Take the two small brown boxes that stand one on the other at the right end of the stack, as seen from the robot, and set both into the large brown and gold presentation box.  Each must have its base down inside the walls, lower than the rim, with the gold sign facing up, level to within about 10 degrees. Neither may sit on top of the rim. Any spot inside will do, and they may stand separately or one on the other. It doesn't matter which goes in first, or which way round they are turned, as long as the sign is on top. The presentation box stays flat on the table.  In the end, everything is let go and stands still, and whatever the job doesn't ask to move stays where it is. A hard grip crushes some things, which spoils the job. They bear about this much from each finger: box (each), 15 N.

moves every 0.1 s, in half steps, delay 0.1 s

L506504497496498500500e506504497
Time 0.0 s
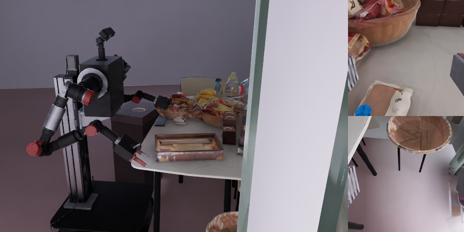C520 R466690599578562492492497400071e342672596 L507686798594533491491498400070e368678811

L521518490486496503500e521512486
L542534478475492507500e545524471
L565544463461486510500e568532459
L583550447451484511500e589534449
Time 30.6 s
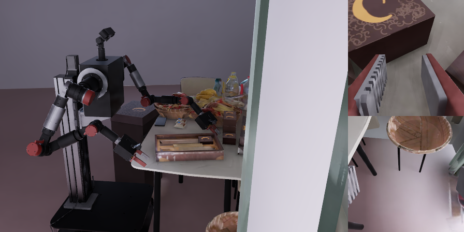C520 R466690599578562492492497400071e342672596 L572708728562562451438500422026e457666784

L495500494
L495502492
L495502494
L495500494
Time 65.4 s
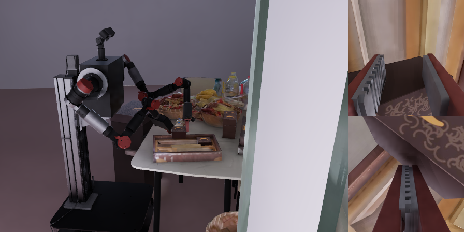C520 R493695702544579542569501428000e431674619 L520693704500589455506455411027e459653762

R501498494 L495502494
R501498492 L495500492
R499500492 L495500492
R499500494 L493500493
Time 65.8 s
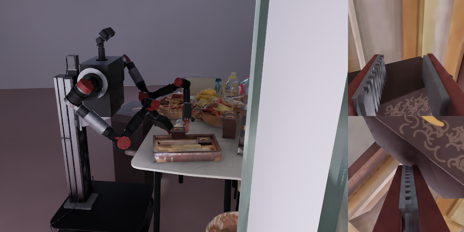C520 R493695701544579543569501428000e431674618 L519693703500589455506455411027e459653763

R501500494 L495500492
R499500492 L495500492500498502500e505502510
R501498494 L495500494e507502513
hold
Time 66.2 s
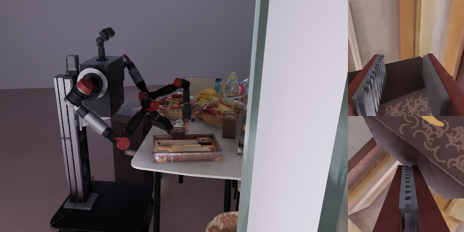C520 R492695700544579543569501428000e430675617 L519693702500589455507455411027e460653764

hold
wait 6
R504512498 L500512496
R506522495 L501522492
R504516496 L499518494
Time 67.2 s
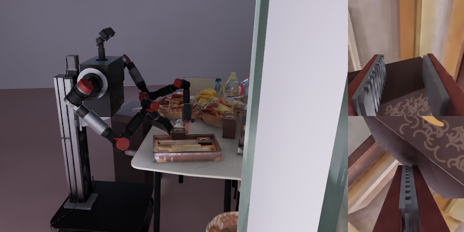C520 R493696699544579543569501428000e429675617 L519695701501589455507455411027e460654764

R502516498 L496518498
R502524500 L496524498
R502526500 L496526498
R504520500 L498522500
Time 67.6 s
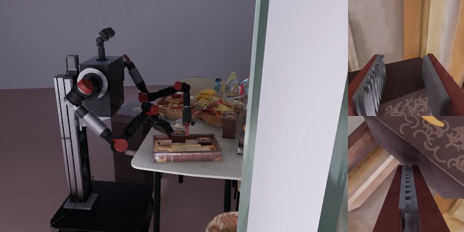C520 R493701699544579543569501428000e427677615 L519699701501589455507455411027e459655765

R502518500 L498520500e501508514
R502518498 L496518498e501508514
R502516498 L496518500
R502514500 L498514498
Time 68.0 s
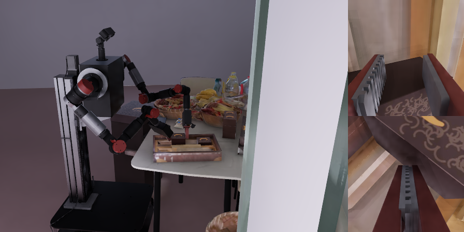C520 R493705699544579543569501428000e425678614 L519704701501589455507455411027e459656767

R502512500 L496514498
R502512500 L496512498
R502510500 L498512498
R502508500 L498510500
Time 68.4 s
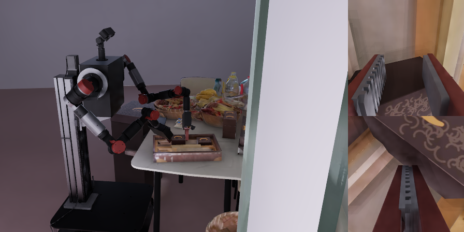C520 R493708699544579543569501428000e424678614 L519706701501589455507455411027e459657767

R502506500 L496508500
R502506500 L496508498
R502506500 L498508498
R502506500 L498508498
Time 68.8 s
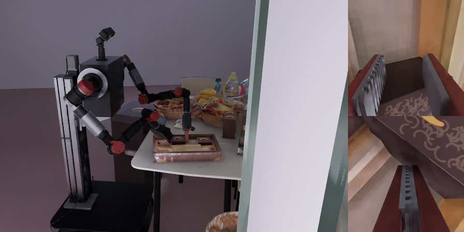C520 R493710699544579543569501428000e423679614 L519708701500589455507455411027e459658767

R502506500 L496508500
R502506500 L496506498
R502506500 L498506498
R502506500 L498508500
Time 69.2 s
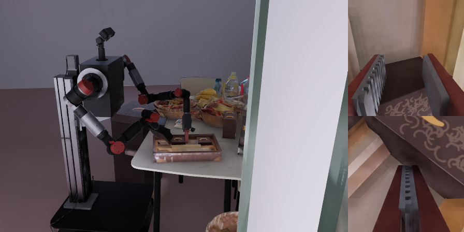C520 R493711699544579543569501428000e423679613 L519710701500589455507455411027e458658768

R502506500 L496508498
R502506500 L496506498
R502506500 L498506500
R502506500 L498506498
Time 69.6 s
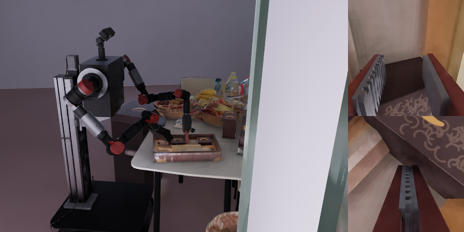C520 R493712699544579543569501428000e422679613 L519711701501589455507455411027e458658768

L496504498
L496502500
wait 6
R494500499 L506500499
R486498497 L514500501
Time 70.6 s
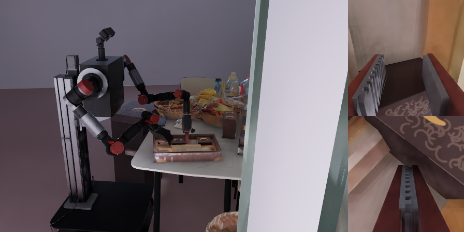C520 R493713699544579543569501428000e422680613 L520711700500589455507455411027e458658768

R484496498 L516496500
R486494499 L514494501
R490466499 L510462501
R494436499 L506436499
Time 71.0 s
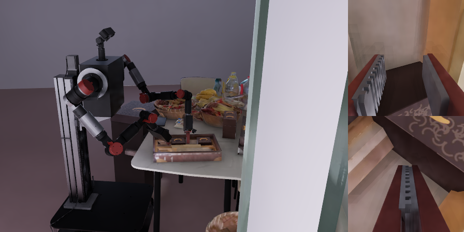C520 R490711698545579542569500427000e421680613 L521710701499589455507455411027e461655767

R498416500 L508418499
R496408502 L506408499
R498448502 L502446500
R500484502 L502484498
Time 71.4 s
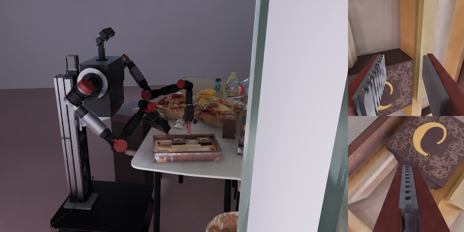C520 R490695698545579542568500427000e427677616 L523694701499589455507455411027e464650766

hold
hold
hold
R485466471500498500540 L491466533500500500540
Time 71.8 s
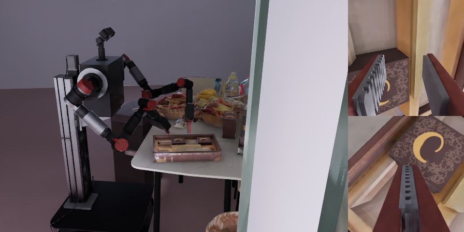C520 R490693698546578542568500427000e429676616 L523693701499589455507455411027e465649766

R470430443500498500540 L482430564500500500540
R467418433500500500540 L481420574500500500533
R469418431500500500540 L481420574500500500521
R484454459500500500538 L488456543500500500509
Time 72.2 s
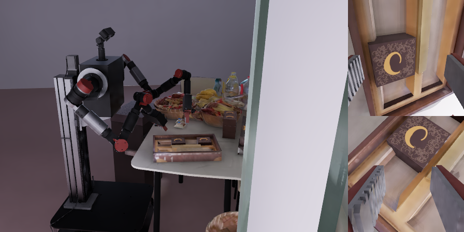C520 R484680687544579543569500428038e431674612 L519679713499589454507455411065e465651769

R497492492500500500526 L499492508
R500500500500500500514
hold
hold
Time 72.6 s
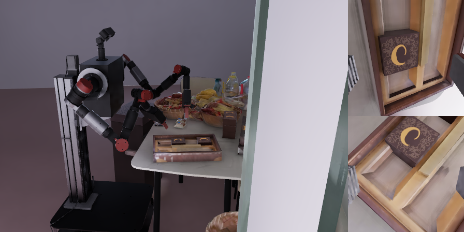C520 R483676683545579543569500428070e434672611 L518676716499589455507455411070e466650770

hold
hold
hold
hold
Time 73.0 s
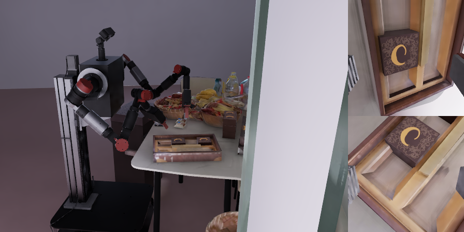C520 R483676683545579543569500428070e434672611 L518676716499589455507455411070e466650770

hold
hold
hold
hold
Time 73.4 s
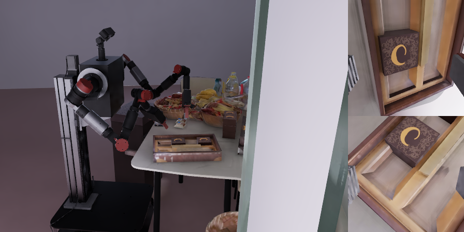C520 R483676683545579543569500428070e434672611 L518676716499589455507455411070e466650770

hold
hold
hold
